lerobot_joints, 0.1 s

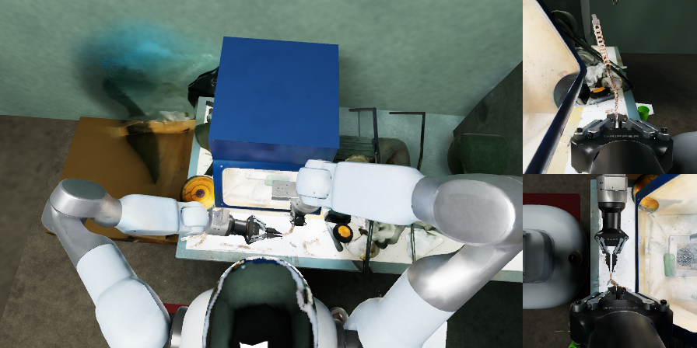R joints -92 -74 61 124 95 -29 -23, 321 -75 281, 1 9 -100, 100 0 1, 2. L joints -14 -46 100 -98 -54 -24 13, 316 -54 106, 0 -92 -39, -100 0 0, 6. Camera 17 8 1299, 39 1 -92, 7 -100 2
{"right_j1.pos": -92.2, "right_j2.pos": -73.9, "right_j3.pos": 60.5, "right_j4.pos": 123.9, "right_j5.pos": 95.4, "right_j6.pos": -28.7, "right_j7.pos": -23.1, "right_grip.pos": 2, "left_j1.pos": -14.0, "left_j2.pos": -46.2, "left_j3.pos": 99.9, "left_j4.pos": -98.4, "left_j5.pos": -54.1, "left_j6.pos": -24.3, "left_j7.pos": 12.9, "left_grip.pos": 6}

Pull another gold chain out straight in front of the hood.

{"right_j1.pos": -95.1, "right_j2.pos": -72.0, "right_j3.pos": 56.7, "right_j4.pos": 125.2, "right_j5.pos": 93.2, "right_j6.pos": -22.3, "right_j7.pos": -19.4, "right_grip.pos": 1, "left_j1.pos": -18.6, "left_j2.pos": -42.6, "left_j3.pos": 101.2, "left_j4.pos": -102.7, "left_j5.pos": -52.6, "left_j6.pos": -14.3, "left_j7.pos": 13.6, "left_grip.pos": 1}
